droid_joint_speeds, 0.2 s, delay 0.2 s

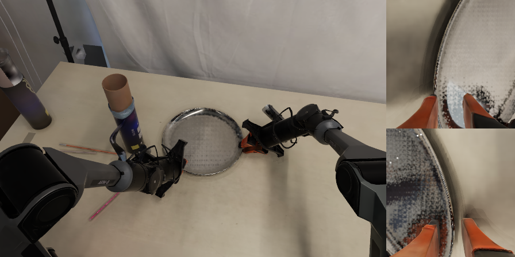R joints 10 139 -99 49 59 -10, 449 -58 28, 2 64 -77, -8 -77 -64, 21. L joints -32 103 -37 -25 -11 -76, 340 122 39, 60 -23 -76, 72 -26 65, 19. Camera -24 16 725, 59 11 -80, 19 -98 0

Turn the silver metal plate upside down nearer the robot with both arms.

[0.04, 0.05, -0.02, 0.02, -0.04, 0.00, 0.80, 0.00, 0.09, -0.03, 0.08, -0.05, -0.08, 0.80]
